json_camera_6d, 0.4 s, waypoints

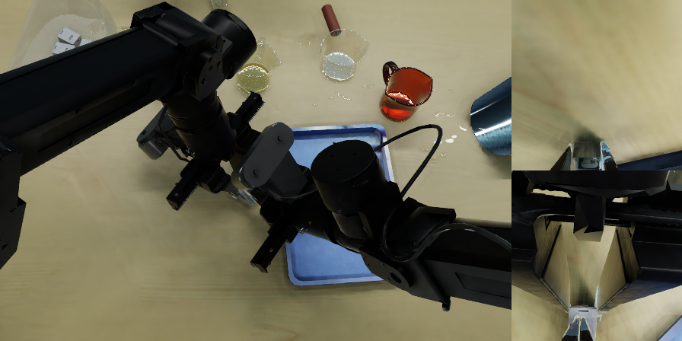R -2 27 730, -68 -17 71, 56 -75 35, 0. L -21 19 749, 29 59 76, 57 -74 35, 20. Camera 711, 4 -40 -92
{"right": {"position": [-0.002, 0.027, 0.730], "rotation": [-0.475, -0.635, -0.609, 0.557, -0.753, 0.351], "gripper": 0.000}, "left": {"position": [-0.021, 0.019, 0.749], "rotation": [-0.767, -0.327, 0.552, 0.570, -0.741, 0.354], "gripper": 0.020}}

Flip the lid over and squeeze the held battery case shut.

{"right": {"position": [-0.003, 0.029, 0.739], "rotation": [-0.469, -0.638, -0.611, 0.565, -0.748, 0.348], "gripper": 0.000}, "left": {"position": [-0.021, 0.022, 0.750], "rotation": [-0.770, -0.328, 0.547, 0.570, -0.738, 0.360], "gripper": 0.032}}
